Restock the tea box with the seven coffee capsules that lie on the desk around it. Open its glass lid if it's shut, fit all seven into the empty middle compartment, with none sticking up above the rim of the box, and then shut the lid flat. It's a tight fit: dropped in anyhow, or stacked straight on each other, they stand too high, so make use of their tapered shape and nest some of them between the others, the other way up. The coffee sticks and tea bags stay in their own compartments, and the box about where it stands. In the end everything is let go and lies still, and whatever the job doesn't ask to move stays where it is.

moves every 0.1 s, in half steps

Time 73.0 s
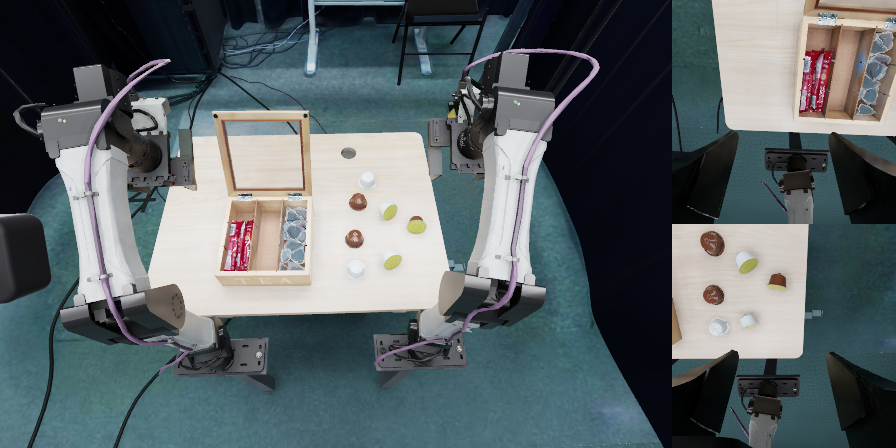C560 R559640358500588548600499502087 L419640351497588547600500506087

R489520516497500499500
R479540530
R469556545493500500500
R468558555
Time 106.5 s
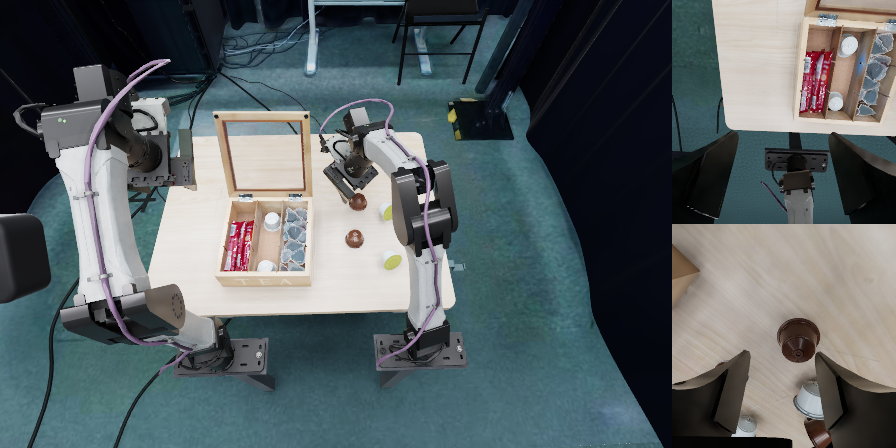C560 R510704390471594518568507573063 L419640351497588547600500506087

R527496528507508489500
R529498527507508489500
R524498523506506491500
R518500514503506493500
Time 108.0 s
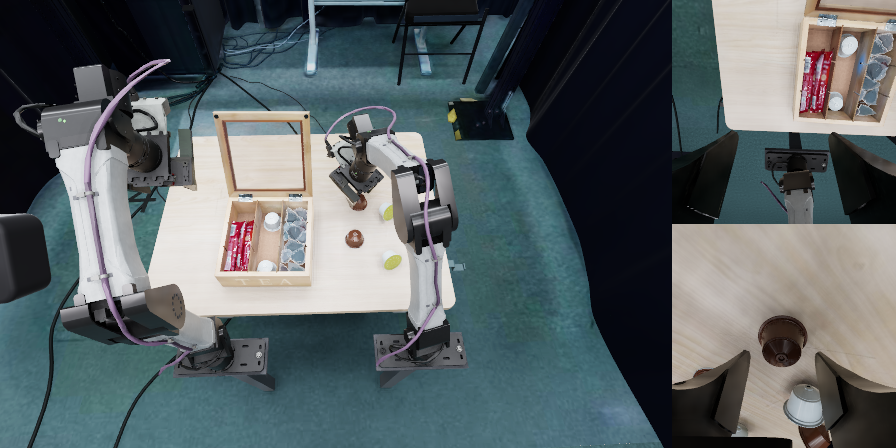C560 R515710391477595521571502571063 L419640351497588547600500506087

R497524502506498501500
R497518499
R500516496
R500512493498498501494
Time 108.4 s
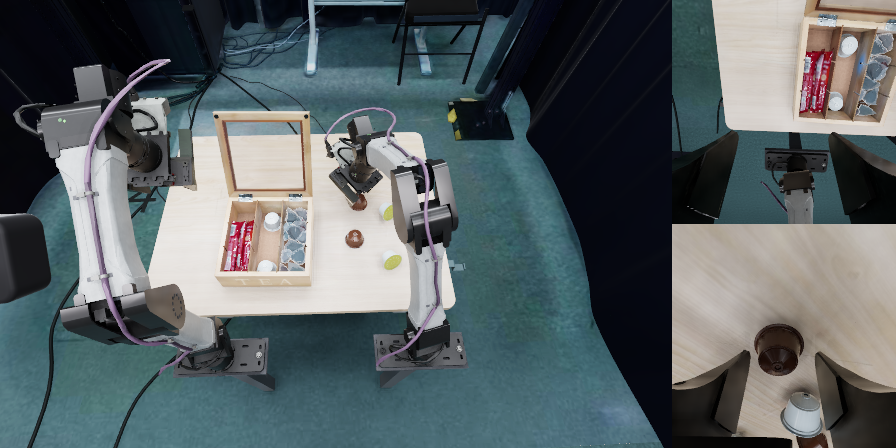C560 R515711393476594524571500571063 L419640351497588547600500506087

R500512488498498501494
R500512488497498499487
R501512487497498499487
R501508490497498499487
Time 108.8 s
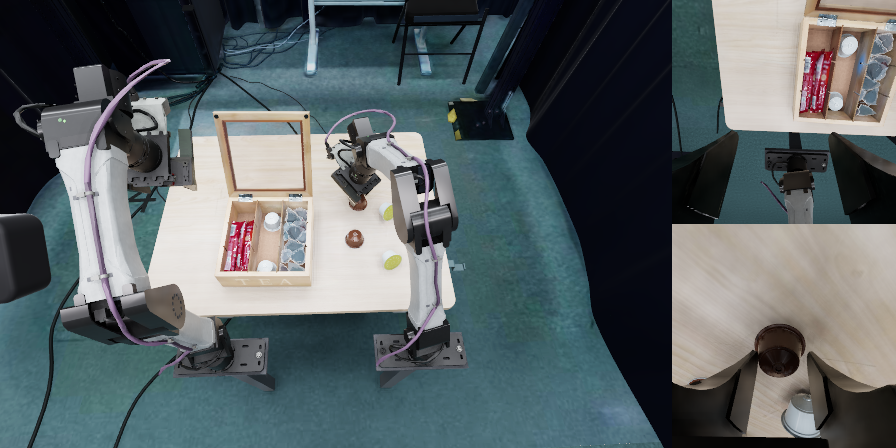C560 R515712392477595523571501571046 L419640351497588547600500506087

R500504493498498501487
R498500497500498500487
R499498498500498500487
R499476498500498500494
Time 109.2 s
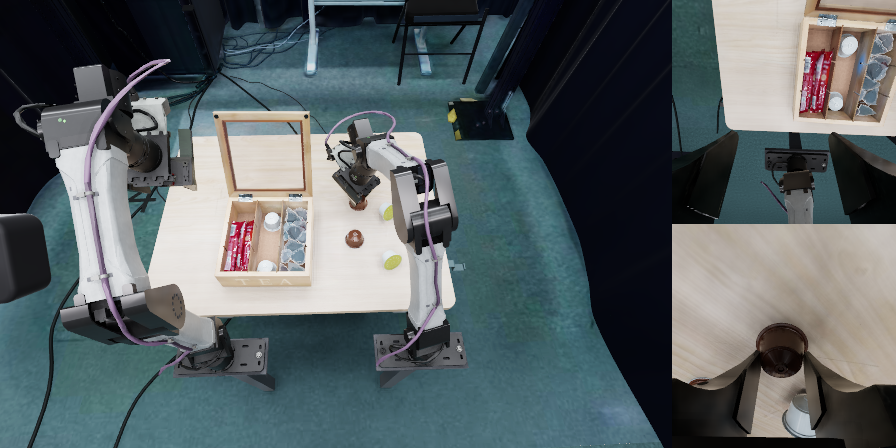C560 R515712391477595522571501571041 L419640351497588547600500506087

R499452498500498500494
R497424495505490504494
R493398493511482510504
R482384478515474517500
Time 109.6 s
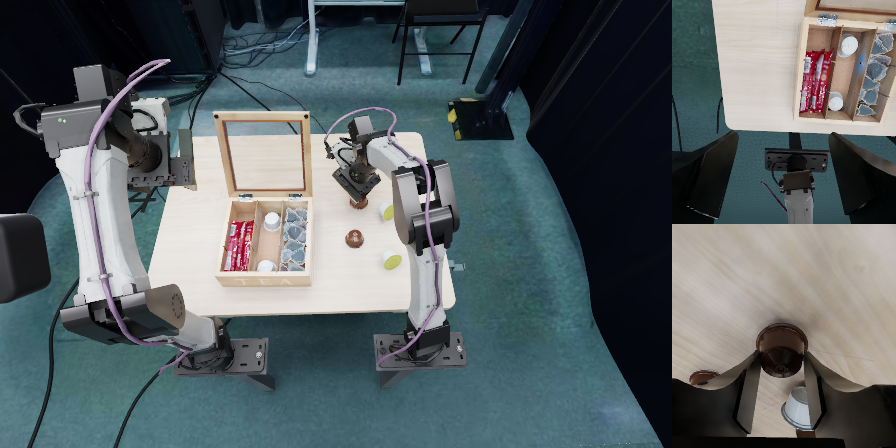C560 R515708391476594522568500573041 L419640351497588547600500506087

R468376468518470522500
R448390455517468523500
R434418440510468520500
R421444434506466517500
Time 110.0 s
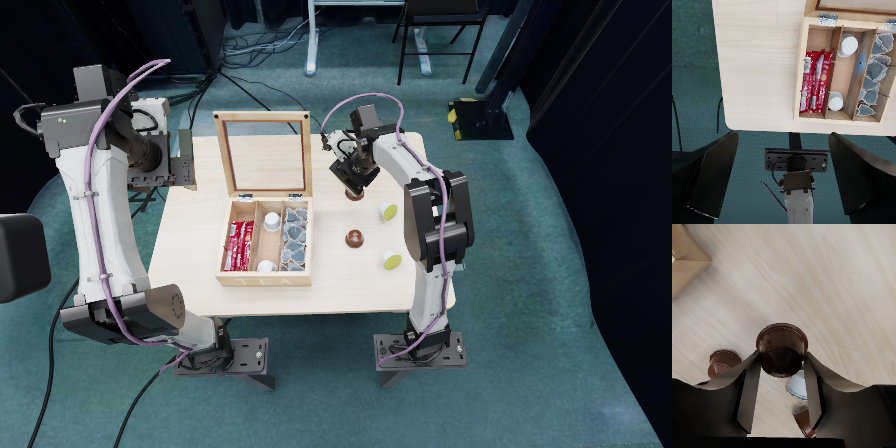C560 R510695387465590527559498580041 L419640351497588547600500506087

R408454432503464517500
R405454439505466516500
R406452448505466516500
R405454451506468513500
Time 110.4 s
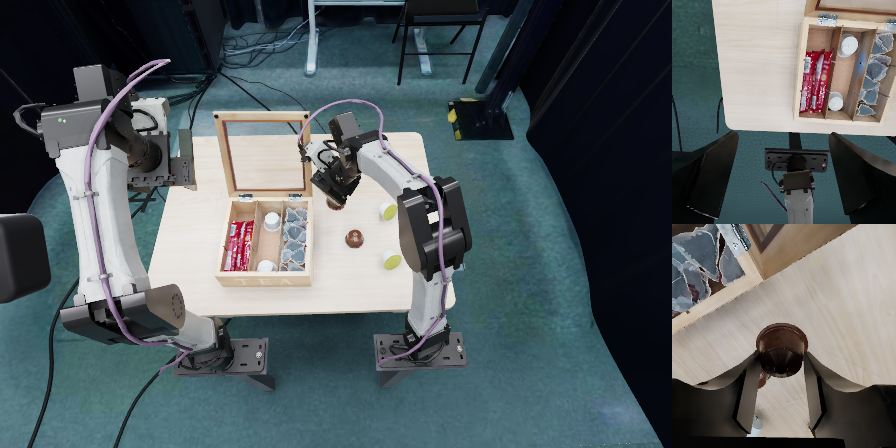C560 R497693379458588521546501589041 L419640351497588547600500506087

R405456451505468511500
R403456454504468510500
R404456459503468505500
R404458463501468502500
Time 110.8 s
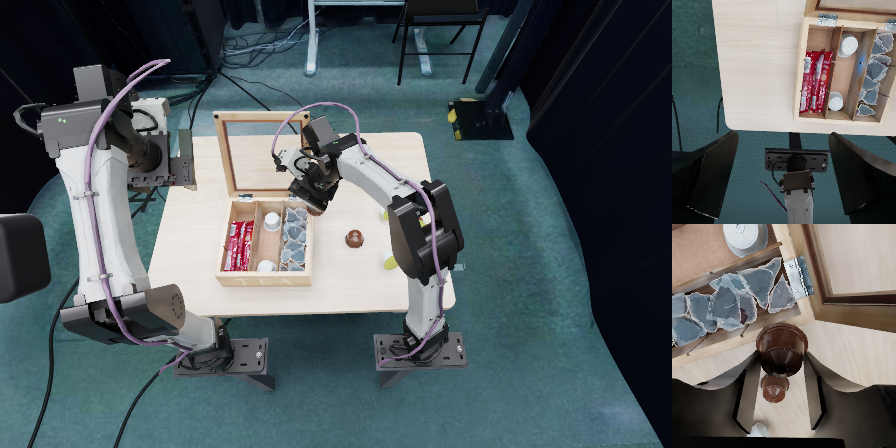C560 R483690373454587517533499595041 L419640351497588547600500506087

R406476460496468498500
R413494455491470489500
R418500452490470485500
R447496465494478487500
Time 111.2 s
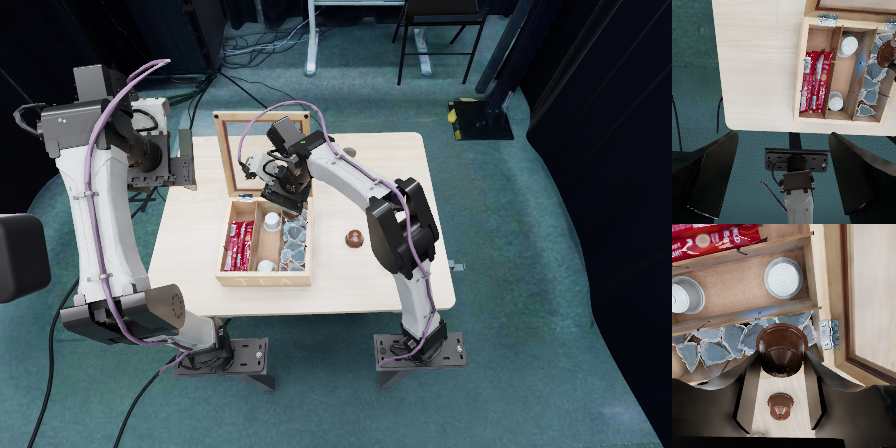C560 R468689368454588509518500598041 L419640351497588547600500506087

R458496467495482484500
R465496470497484483500
R460498473497484483500
R470500471496484486500
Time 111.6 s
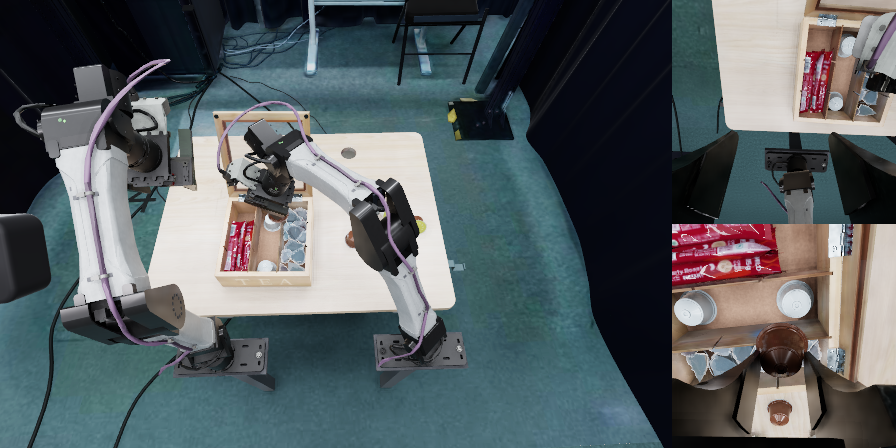C560 R460689366458590505510500599041 L419640351497588547600500506087

R480500472496486486500
R486498478496488486500
R483498480497490488500
R483500477497490488500
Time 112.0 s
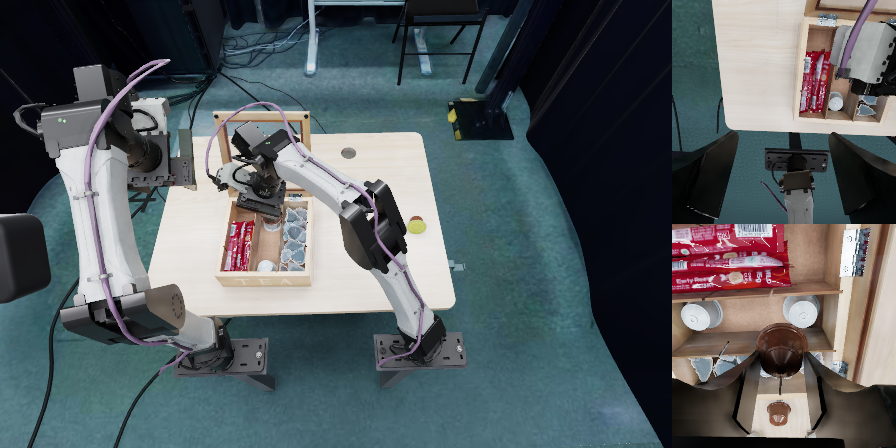C560 R457690365461592502506500600041 L419640351497588547600500506087

R487502475497490488500
R488500477498490489500
R487500480498490489500
R487498480498490489500
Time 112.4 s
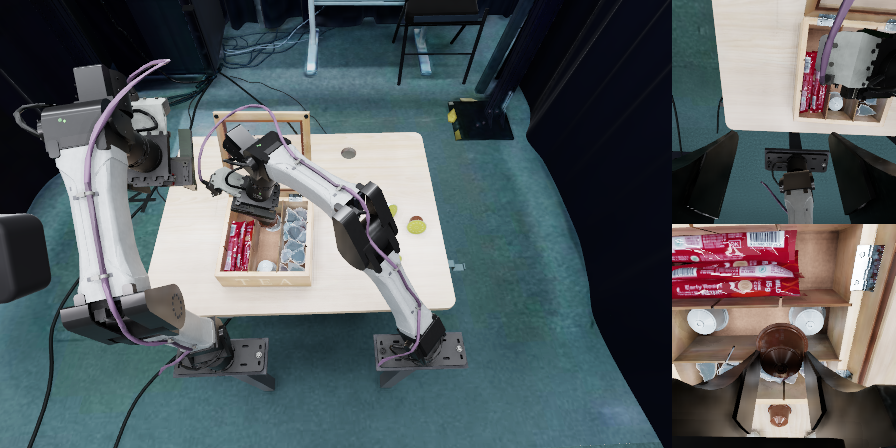C560 R454690363464593501503500600041 L419640351497588547600500506087

R492498484497492492500
R501498483497494492500
R504496483499494494500
R503496486499496494500
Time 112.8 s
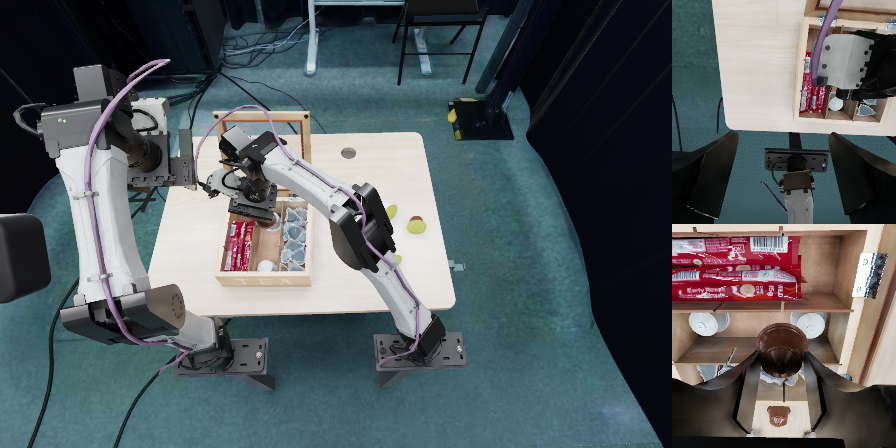C560 R453691363465594500502500600041 L419640351497588547600500506087

R503496486499496494500
R502496485499496494500
R500496488
R499498491
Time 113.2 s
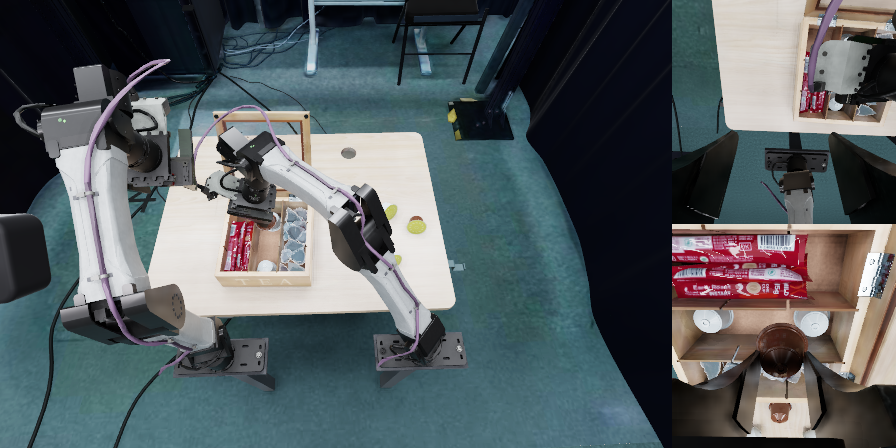C560 R453690361466594499500501600041 L419640351497588547600500506087

hold
hold
hold
hold
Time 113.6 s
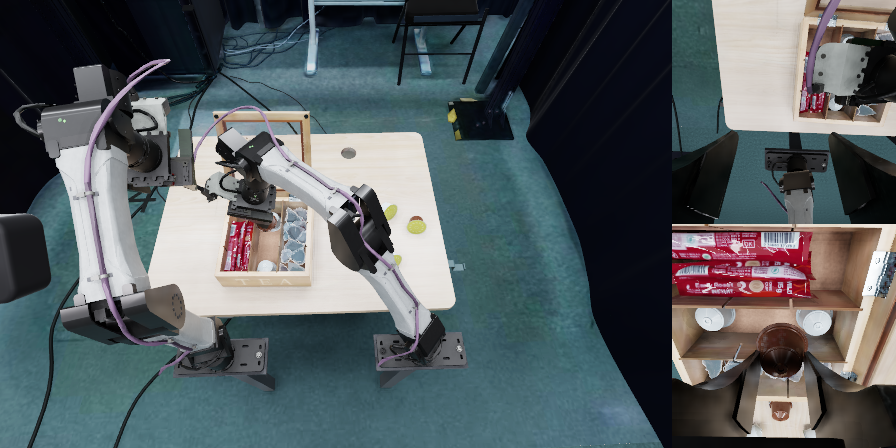C560 R454690361468595499500501600041 L419640351497588547600500506087

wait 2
R498512497500500504500
R498524489
R493550488
R477550498504500510500
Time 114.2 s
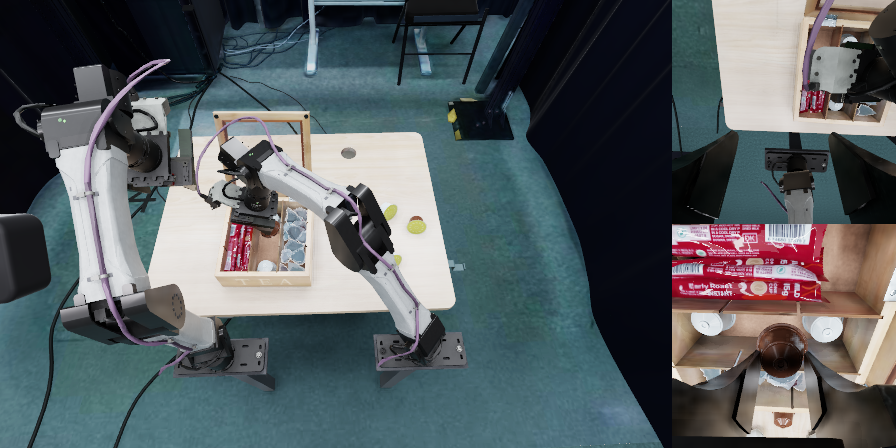C560 R454697359470595496499504600041 L419640351497588547600500506087

R476558503505502511500
R476560508506502510500
R476550510507502512500
R476538510507502512500
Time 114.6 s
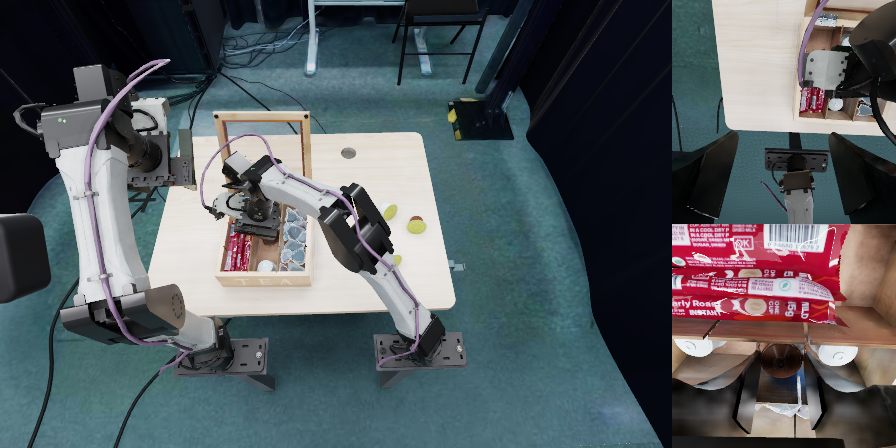C560 R454707358470595497498503600041 L419640351497588547600500506087

R480528517505502511500
R486522523503504508500
R489518516501504506500
R492516510501504506500
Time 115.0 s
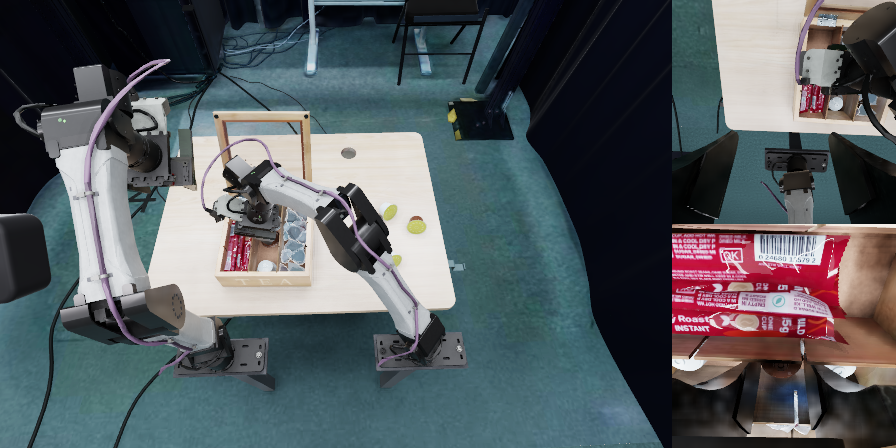C560 R453709359469595497498502600041 L419640351497588547600500506087

R491508508503502508500
R495510510501504506500
R503510508500504504514
R504508507500504504511
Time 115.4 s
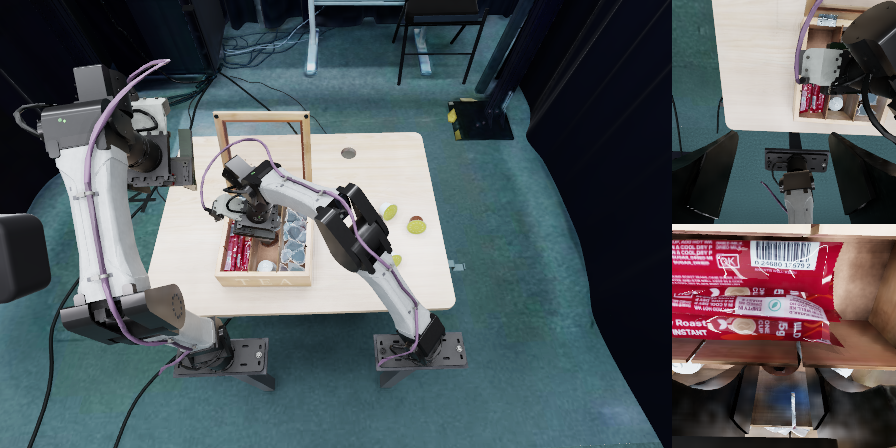C560 R452710359468595498498501600048 L419640351497588547600500506087

R503508505500502504508
R500504504
R499488506501502506500
R499476506
R499448506
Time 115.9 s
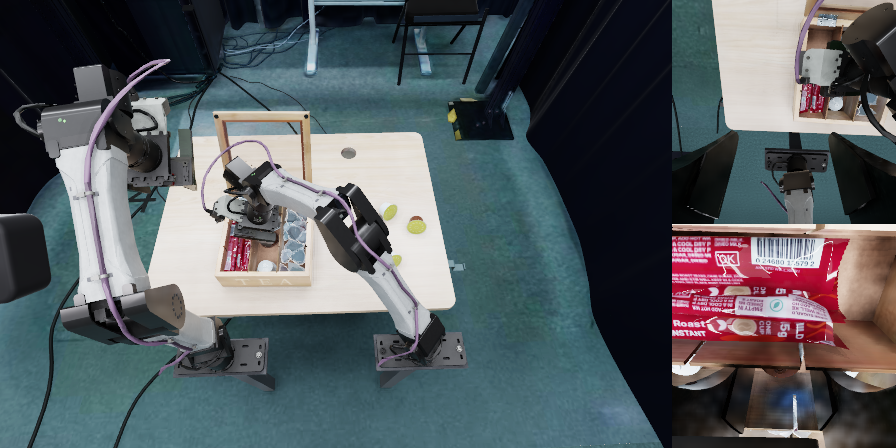C560 R452710359468595498498502600052 L419640351497588547600500506087

R497420507501502506500
R499398506501502506500
R506394501
R529404494497514499500
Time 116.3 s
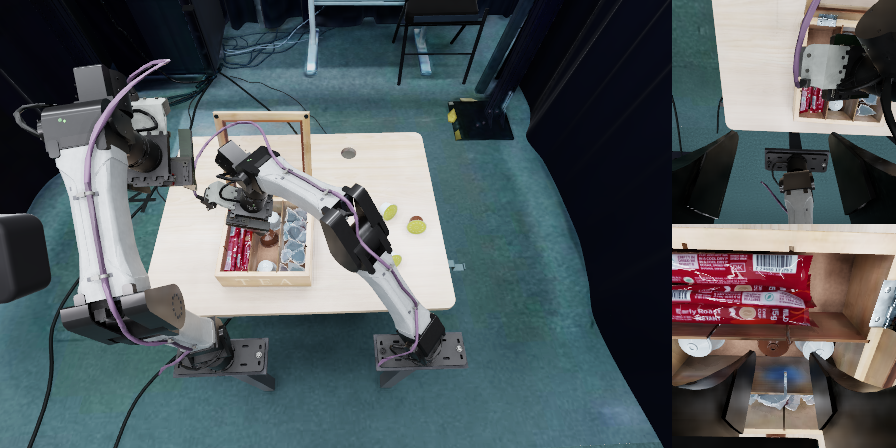C560 R450697362465594501498499600052 L419640351497588547600500506087

R547414492495526496500
R573434492494538494500
R585430501499546498500
R597432508503550501500
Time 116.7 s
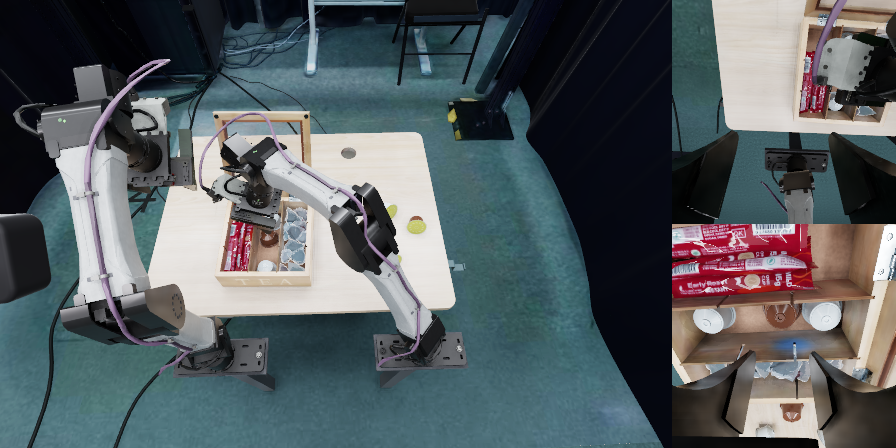C560 R458692360470595501511503599052 L419640351497588547600500506087

R598444510504550502500
R592462511504550502505
R588476513504550502505
R582482517508550505500
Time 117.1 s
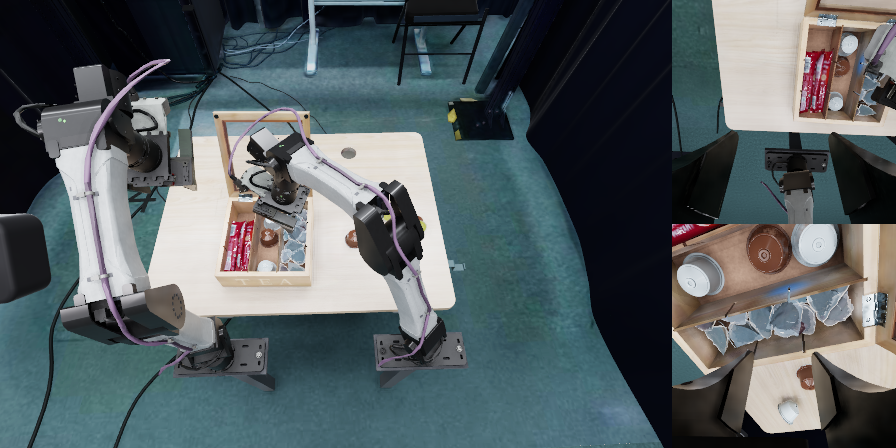C560 R474690359476597504532504595057 L419640351497588547600500506087

R580484518509548506500
R578486519511548507500
R575488522511548507500
R575496522511548507500
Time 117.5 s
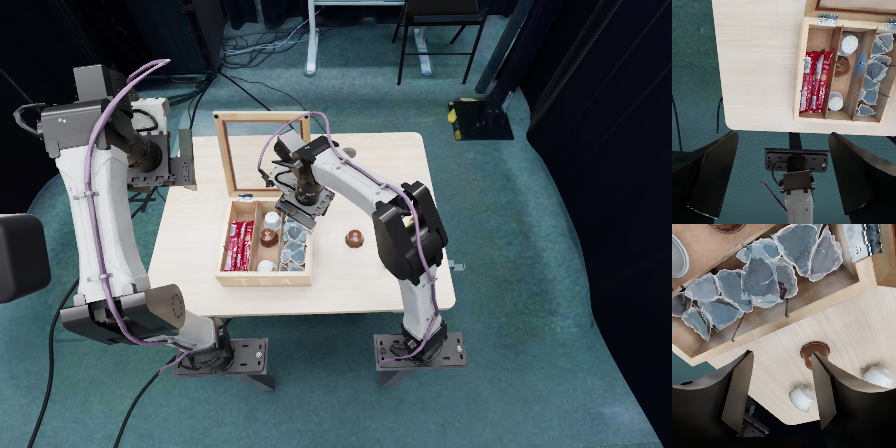C560 R487692360480598508551503586057 L419640351497588547600500506087

R575502522511550507500
R574508520511550507505
R570510522513548506505
R561514523513546506500
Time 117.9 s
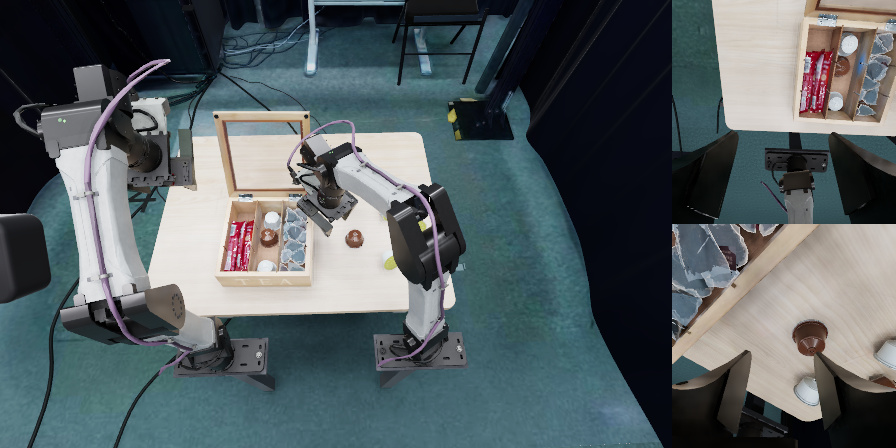C560 R499697360484598511568503573061 L419640351497588547600500506087

R552514522513542506500
R542510521513536506500
R526498519514526508500
R521494518514524508500
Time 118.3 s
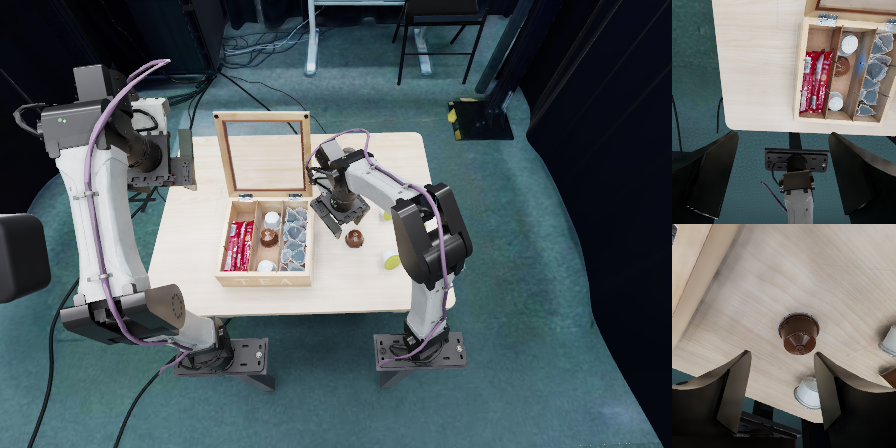C560 R506702361487598513578502563061 L419640351497588547600500506087

R520492516514522508500
R521494515513522506500
R523494514512520504500
R521494515513520506500
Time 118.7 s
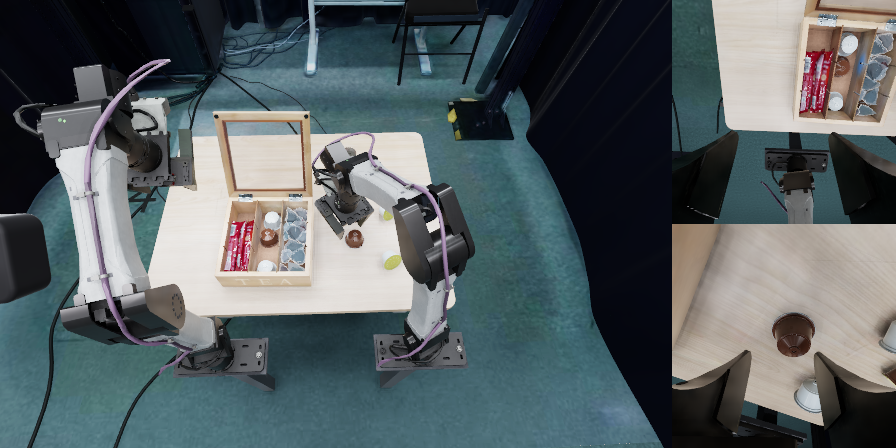C560 R508704361488598514581501558061 L419640351497588547600500506087

R520494513513518506500
R520494513512518504500
R516490514512516504500
R513486513513514506500
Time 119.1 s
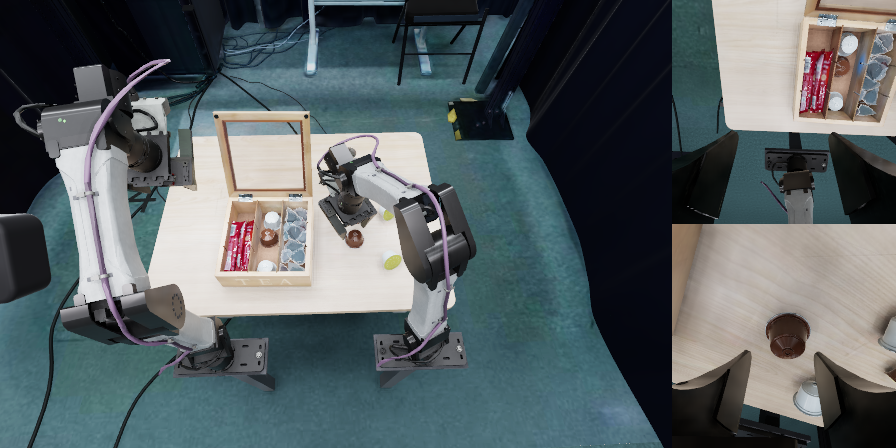C560 R510706362489598515584501555061 L419640351497588547600500506087

R512486511510512505500
R509484511510512505500
R506482510510510505500
R506482510510510505500
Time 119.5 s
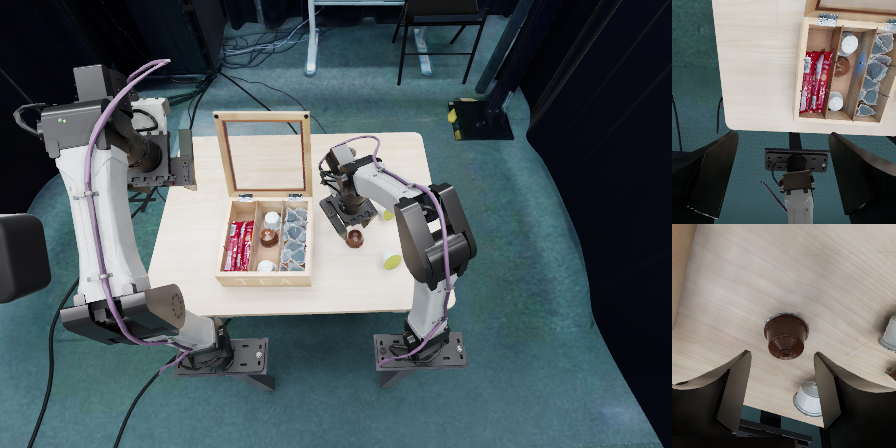C560 R510706362489598515584501554061 L419640351497588547600500506087

R506482510510510505500
R506484510510508505500
R504490507507504503500
R502498503
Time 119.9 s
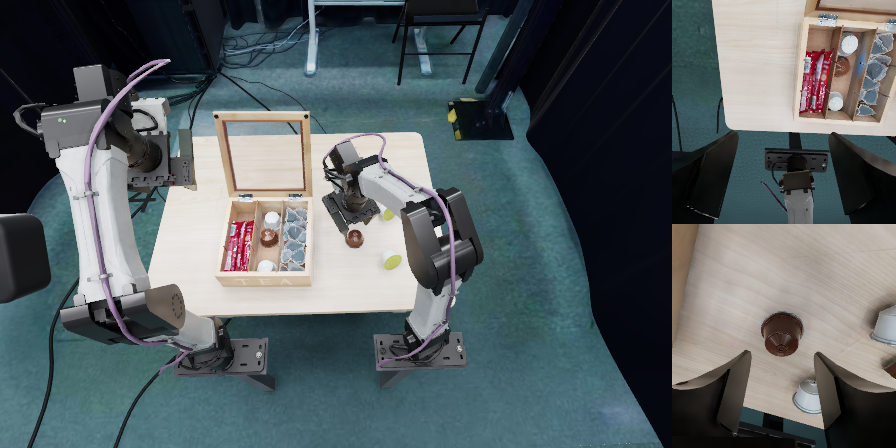C560 R511704363487597520586501551061 L419640351497588547600500506087

hold
hold
hold
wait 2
R504506488
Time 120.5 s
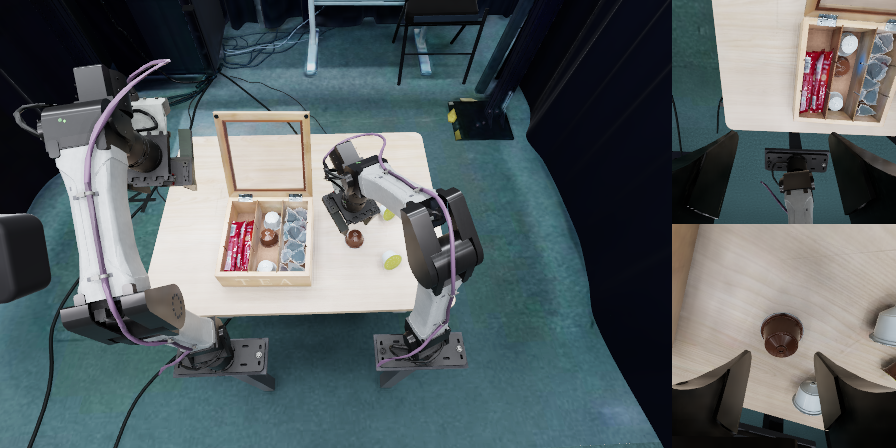C560 R511704363487597520586501551061 L419640351497588547600500506087

R510510478
R509520480
R503526493
R498534504
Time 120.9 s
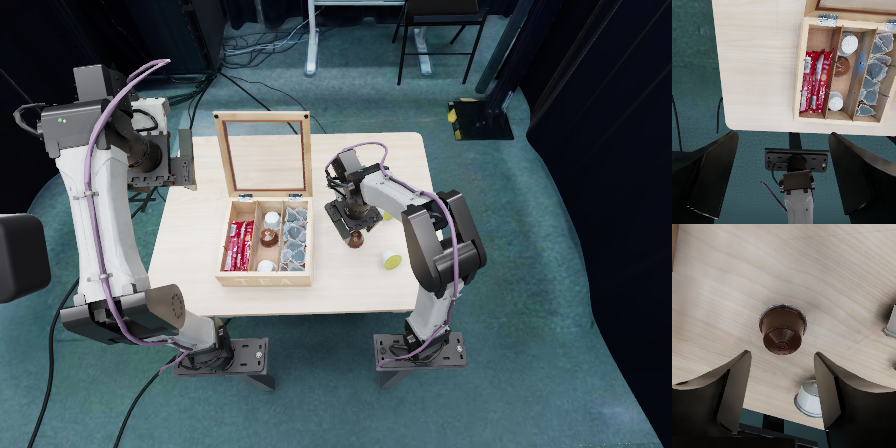C560 R513708359488597519586501551061 L419640351497588547600500506087

R495540508
R495538508
R495534508
R496528505
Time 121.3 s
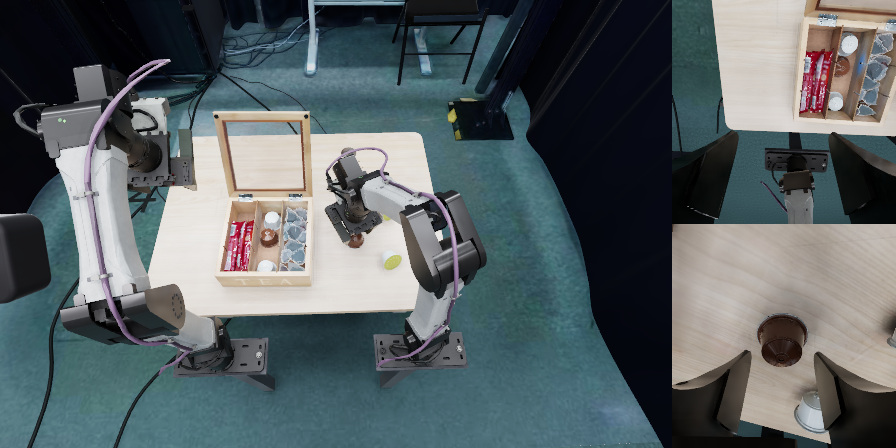C560 R512711360487597522586500551061 L419640351497588547600500506087

R498526501
R500522500496500498494
R501522497496500498494
R501522497493500497487
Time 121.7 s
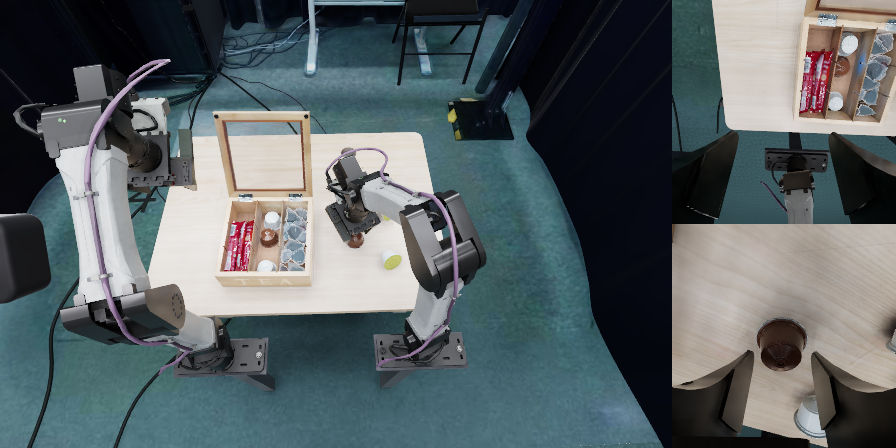C560 R512711361486596523586500551054 L419640351497588547600500506087

R501520494493500497487
R501516497494500499487
R499506498497500499487
R498500501500500500487
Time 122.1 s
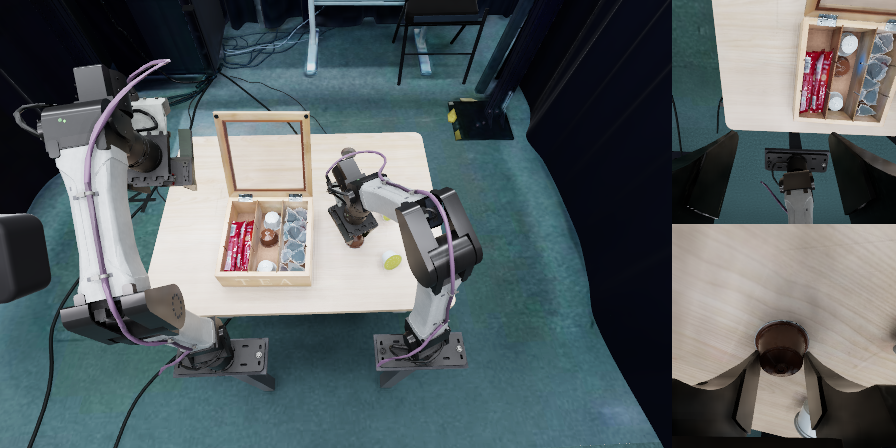C560 R513713360487597521586500551041 L419640351497588547600500506087

R498500501500500500487
R498478501500500500494
R498454501500500500494
R490428499500488500494
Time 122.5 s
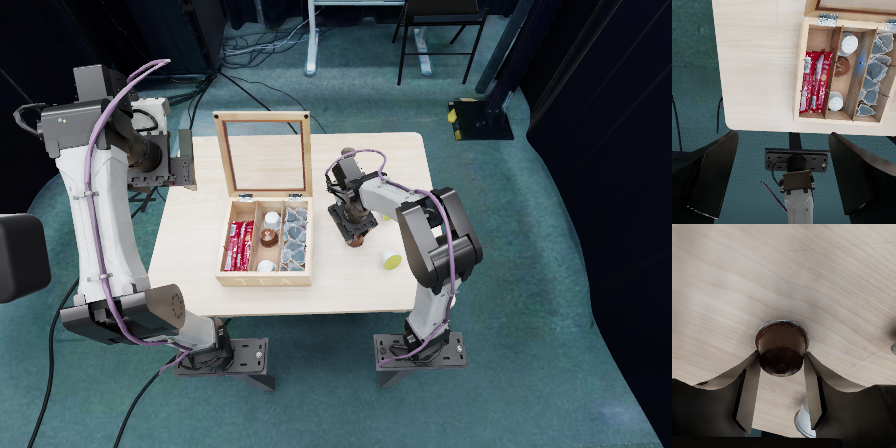C560 R512712361487597521586500551041 L419640351497588547600500506087

R483408496500476500504
R467406485500466500500
R454408472500456500500
R436416462498452501500
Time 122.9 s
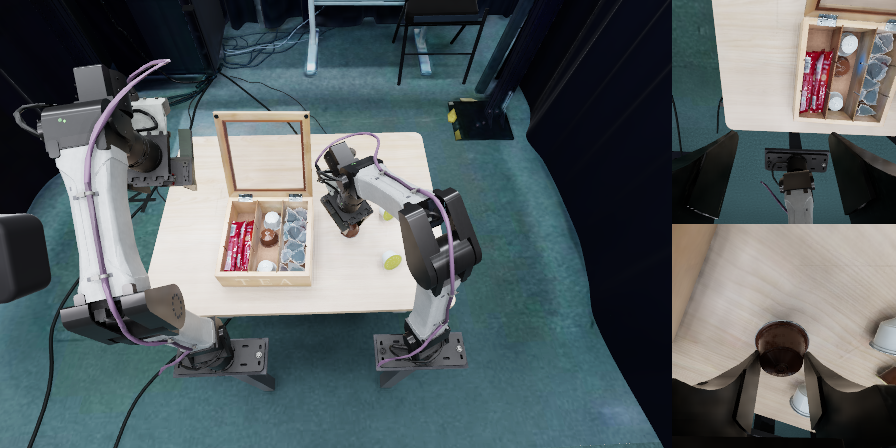C560 R507702363486597521580499560041 L419640351497588547600500506087

R431424461498450501500
R426434461497452502500
R423446461494452501500
R420460458493452500500
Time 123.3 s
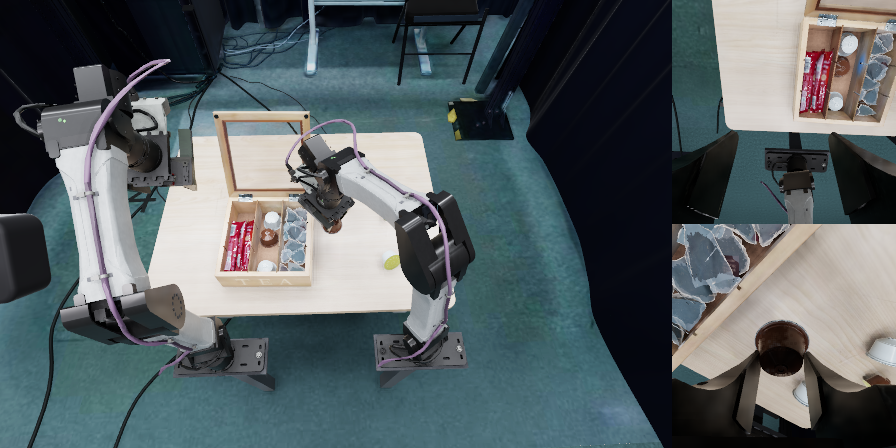C560 R495693360481596520565497576041 L419640351497588547600500506087

R421472457490452499500
R420480455490452499500
R421480457490452499500
R420482458492452498500
